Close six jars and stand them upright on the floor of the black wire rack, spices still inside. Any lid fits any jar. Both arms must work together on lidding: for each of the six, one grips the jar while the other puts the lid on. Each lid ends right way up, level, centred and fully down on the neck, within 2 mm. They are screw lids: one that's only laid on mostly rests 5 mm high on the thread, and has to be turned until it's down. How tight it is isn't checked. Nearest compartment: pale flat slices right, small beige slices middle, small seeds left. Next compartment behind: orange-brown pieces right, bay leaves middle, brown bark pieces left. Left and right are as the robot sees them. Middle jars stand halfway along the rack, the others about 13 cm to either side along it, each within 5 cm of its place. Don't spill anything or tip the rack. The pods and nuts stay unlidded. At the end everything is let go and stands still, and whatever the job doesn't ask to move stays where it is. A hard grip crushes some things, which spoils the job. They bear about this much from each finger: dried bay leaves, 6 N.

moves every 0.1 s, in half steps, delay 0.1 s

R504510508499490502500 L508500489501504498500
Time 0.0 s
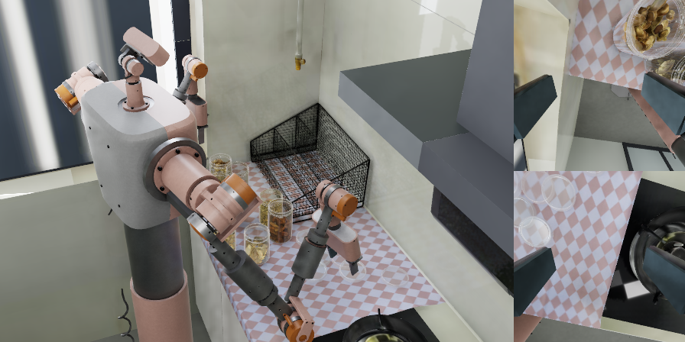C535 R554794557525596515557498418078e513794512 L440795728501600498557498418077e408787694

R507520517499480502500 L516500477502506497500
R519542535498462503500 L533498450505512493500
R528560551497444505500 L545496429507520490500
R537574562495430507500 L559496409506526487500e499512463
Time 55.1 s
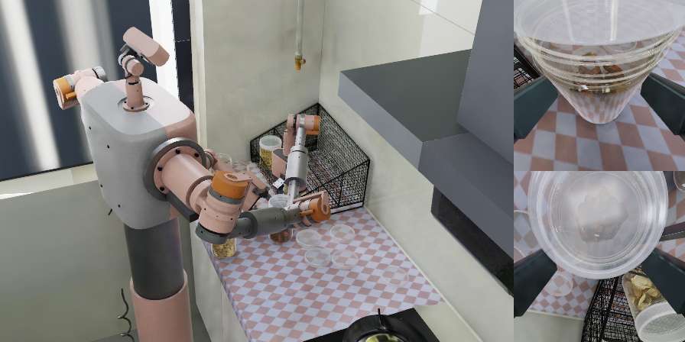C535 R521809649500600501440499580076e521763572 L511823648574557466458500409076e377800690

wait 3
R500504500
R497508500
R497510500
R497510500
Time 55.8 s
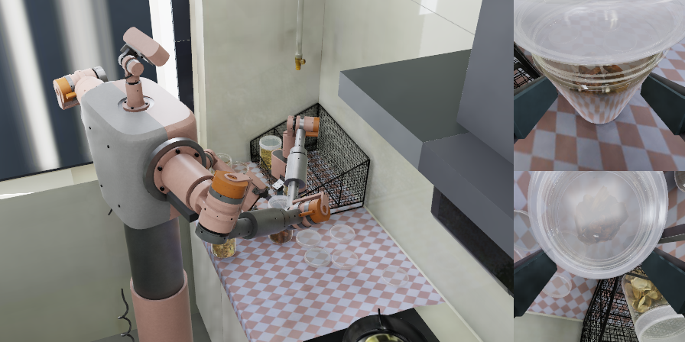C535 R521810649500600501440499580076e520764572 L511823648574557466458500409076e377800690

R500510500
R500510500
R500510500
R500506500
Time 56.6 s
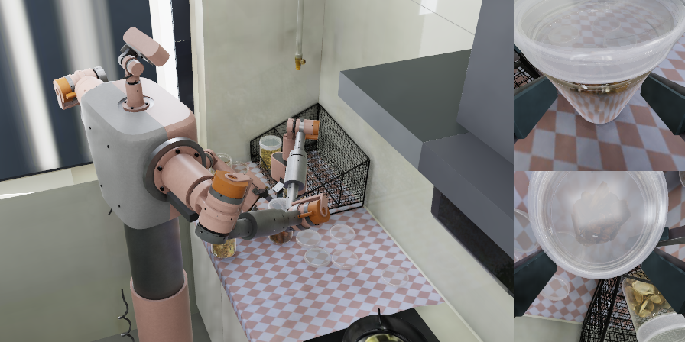C535 R521813650500600502440499580076e520765571 L511823648574558466458500409076e377800690

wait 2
R500502497499510502500
R502502497499520502500
R503502495500524500500
R502502494500520500500
R501502496500518500500
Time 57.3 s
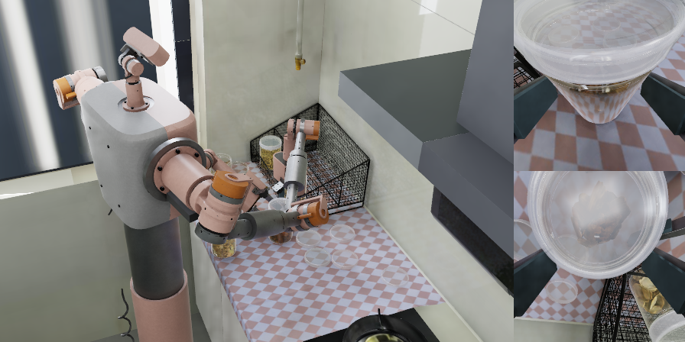C535 R522813649500600502451499587076e519766571 L511823648574558466458500409076e377800690

R501502496500520500500
R501502496499520502500
R501502496499520502500
R500502497500512500500
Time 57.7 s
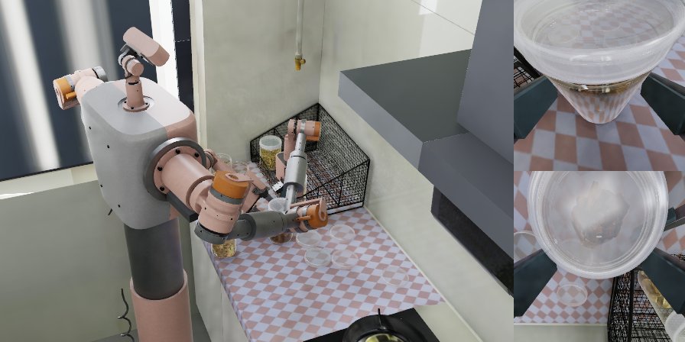C535 R522813648500600501463499593076e518767571 L511823648574558466458500409076e377800690

hold
hold
hold
R500500500
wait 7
R501502496500516500500
R503502492500534500500
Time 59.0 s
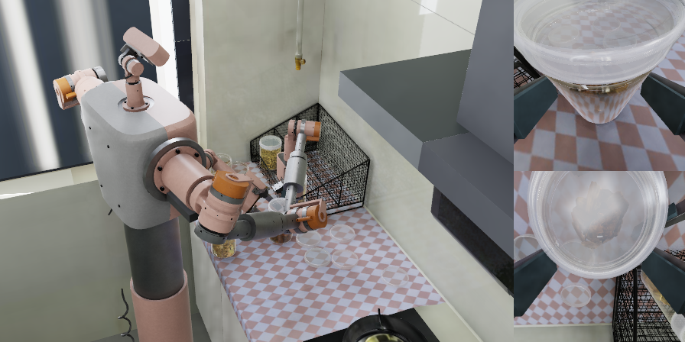C535 R522813648500600501469499595076e518767570 L511823648574558466458500409076e377800690

R501502491500538500500
R499500492500536500500
R499502492500538500500
R499502492500538500500
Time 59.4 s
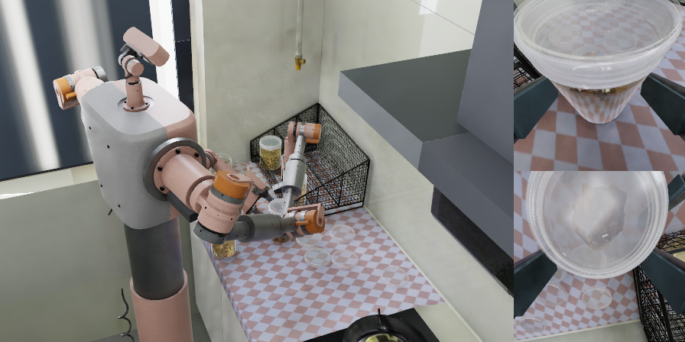C535 R523814645501600500497500600076e516769569 L511823648574558466458500409076e377800690

R499502492500536500500
R496502492502538501500e500506493
R496502492502538501500e503506492
R497502490500536500500
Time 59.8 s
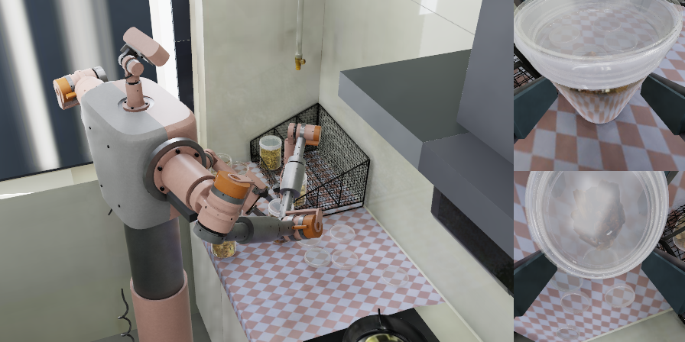C535 R522814644501600500528499596076e514771569 L511823648574558466458500409076e377800690

R496502492500538500500
R496502492500538500500
R493502493500538500500
R493502493500538500500e501504496
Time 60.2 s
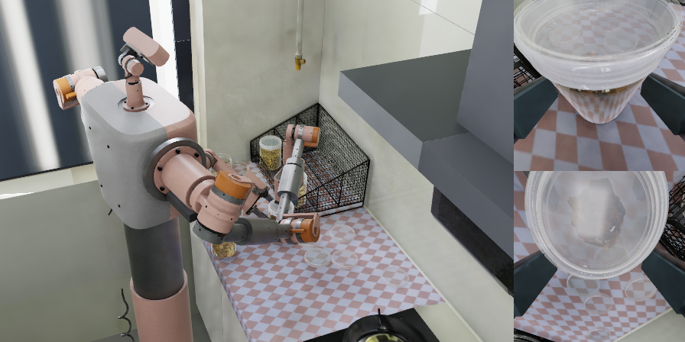C535 R522814642502600500554499584076e513773568 L511823648574558466459500409076e377800690

R492502494500538500500e505502493
R495500494500536500500
R493500495502538501500
R491500496502538501500
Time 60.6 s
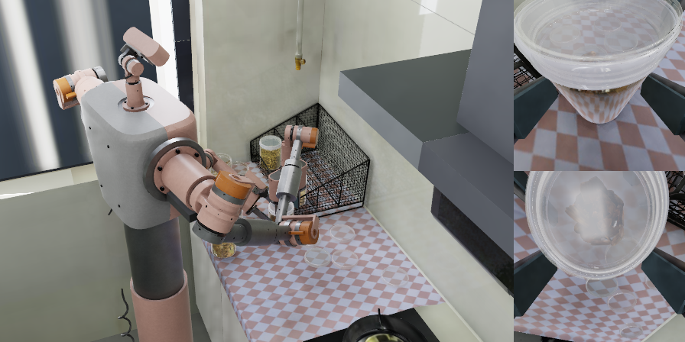C535 R520814640502600499576499565076e512774567 L511823648574558466459500409076e377800690

R494502498500520500500
R496502499500518500500e512496496
R494500498500528500500e513498495
R496500499500522500500
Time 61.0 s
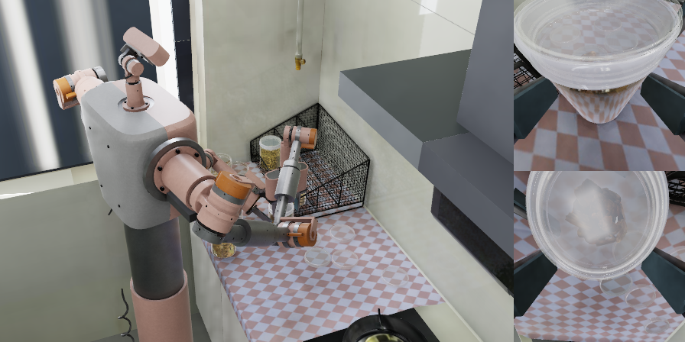C535 R519814639501600499588499547076e511775567 L511823649574558466459500409076e377800690

R496502499500520500500
R496502499500522500500
R496500499500522500500e507500497
R494500501502518501500e513498495
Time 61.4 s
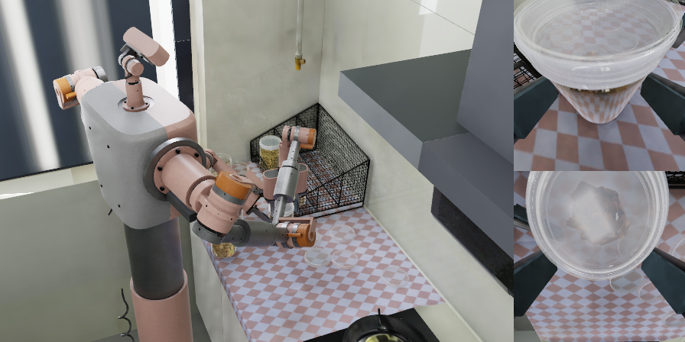C535 R518814639501600499595499532076e510776567 L511823649574558466459500409076e377800690

R496500502501514498500
R497500500501518498500
R494502501500520500500
R494502501500520500500e507498497
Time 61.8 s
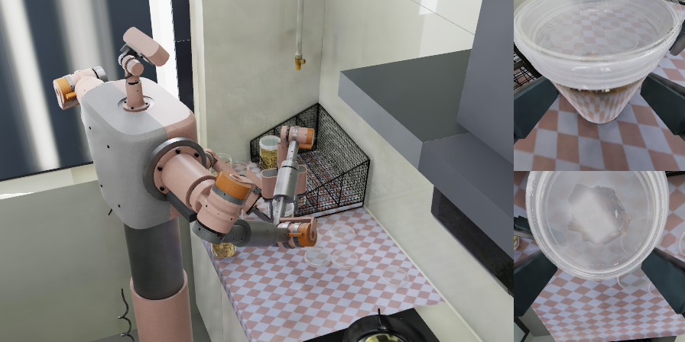C535 R517814639501600499598499519076e511776566 L511823649574558466458500409076e377800690

R494500501502518501500e512496496
R497500500500514500500
R496500502500516500500
R496500502500518500500
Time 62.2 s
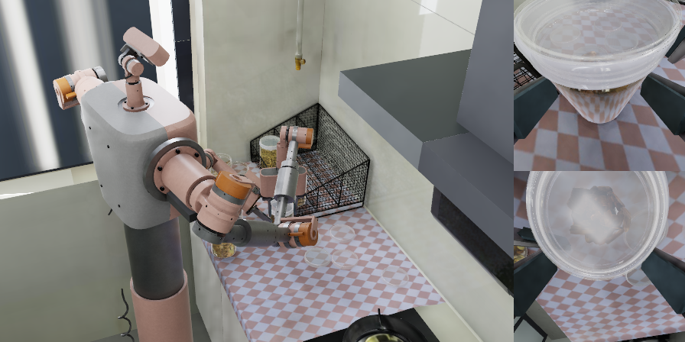C535 R516814638501600498600499506076e511775566 L511823649574558466458501409076e377800690

R496502502500516500500
R496502502502508501500e512498496
Re516496494
hold
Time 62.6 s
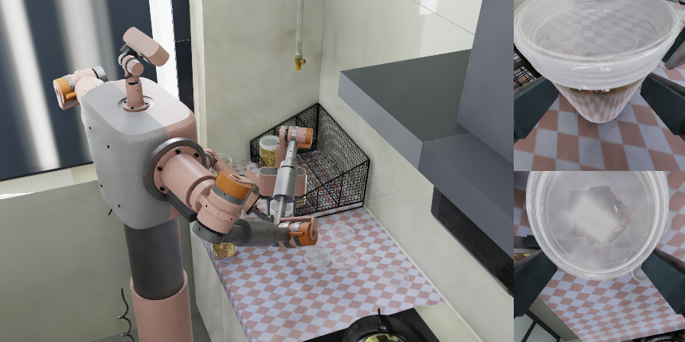C535 R515814639500600498600499497076e511775566 L511823649574558466459500409076e377800690

hold
R500500500
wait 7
R500500500500500500514
hold
